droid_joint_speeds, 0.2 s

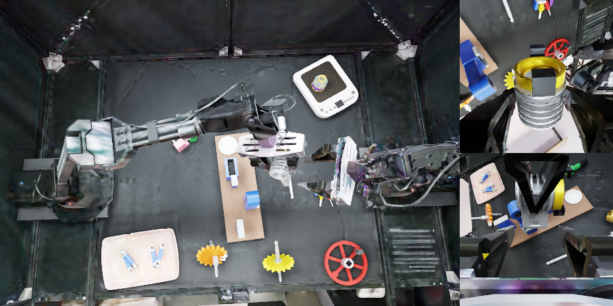R joints 14 -40 42 -20 43 -132, -21 -158 262, 5 73 -68, 93 -29 -24, 55. L joints 8 30 -40 -25 80 -67, -6 -103 263, -36 -39 -85, -14 -88 46, 48. Camera -158 24 1053, 23 -1 -97, -4 -100 0

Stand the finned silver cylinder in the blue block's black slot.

[0.00, -0.01, 0.00, 0.00, 0.01, 0.00, 0.00, 0.00, 0.00, 0.00, 0.00, 0.00, 0.00, 0.92]
